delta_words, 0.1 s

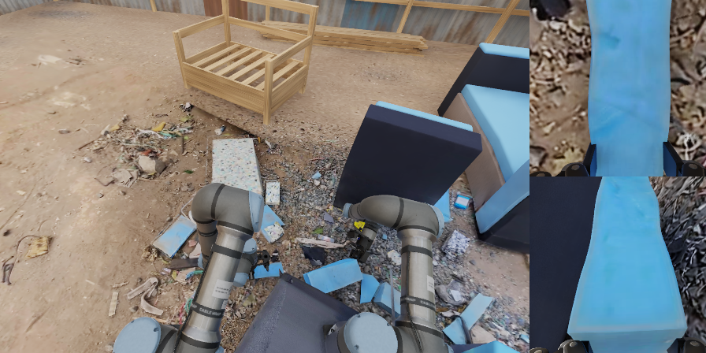R 499 1241 507, -50 37 -78, -13 86 49, 59. L -35 1286 491, 2 100 0, 15 0 -99, 58. Camera 1326, 2 74 67, 100 -3 0

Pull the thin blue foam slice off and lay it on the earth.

R left 5 down 7 near 8 tipnear 7 cw 2 tipright 3 close 40 L left 1 down 8 near 2 tipaway 0 close 13
